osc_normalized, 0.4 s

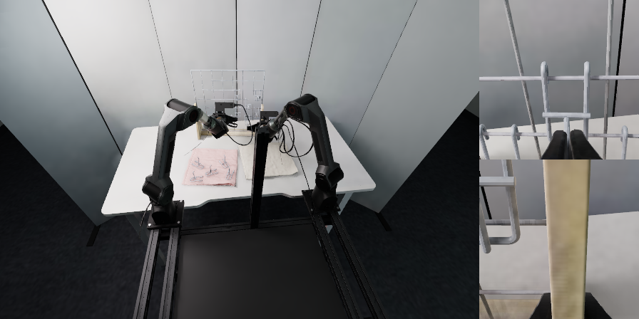R 475 -148 88, 91 -11 -41, -11 -99 1, 11. L 485 75 162, 96 -3 -28, -5 -100 -5, 2. Camera -487 81 780, 71 -8 -70, -11 -99 0

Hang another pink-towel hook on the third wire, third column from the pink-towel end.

[0.000, 0.000, 0.000, 0.000, 0.000, 0.000, 1.00, 0.003, -0.002, -0.001, -0.002, -0.001, -0.003, 1.00]
